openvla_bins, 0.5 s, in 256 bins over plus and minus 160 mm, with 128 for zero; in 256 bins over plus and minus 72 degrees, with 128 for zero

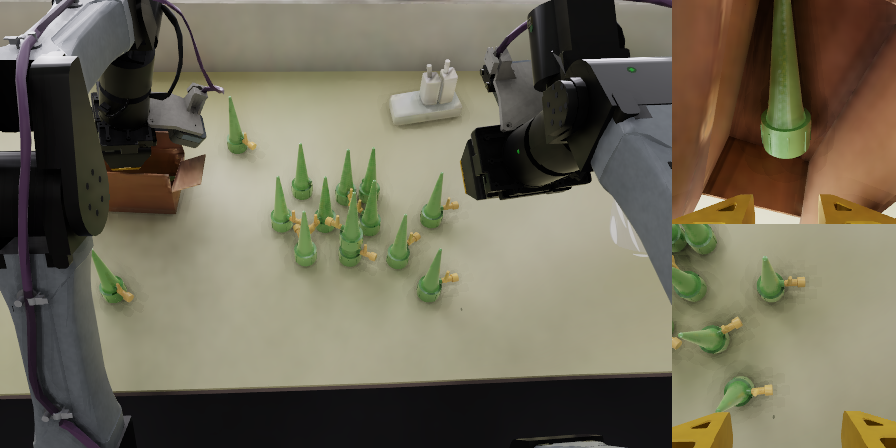R 170 -53 644, -11 12 99, 98 -13 12, 34. L -280 -94 807, -30 49 82, 26 87 -42, 18. Camera 705, 2 -58 -81

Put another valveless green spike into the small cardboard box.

128 128 128 128 128 128 93 193 97 107 135 137 106 92
